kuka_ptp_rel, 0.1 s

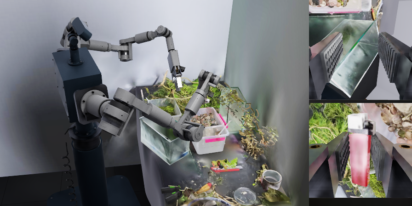R joints -40 92 85 -80 37 87 81, 606 -19 206, 35 47 -81, -60 -55 -58, 22. L joints 24 77 -63 -71 -95 78 -42, 489 54 271, -14 -79 -59, -11 -58 81, 39. Camera -264 -1452 1315, 31 76 -56, 93 -38 0

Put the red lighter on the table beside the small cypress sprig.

R: PTP_REL {A1 -2.51, A2 -1.21, A3 0.56, A4 -2.70, A5 5.33, A6 -1.02, A7 -5.80}
R: GRIP(0.0)
L: GRIP(41.6)
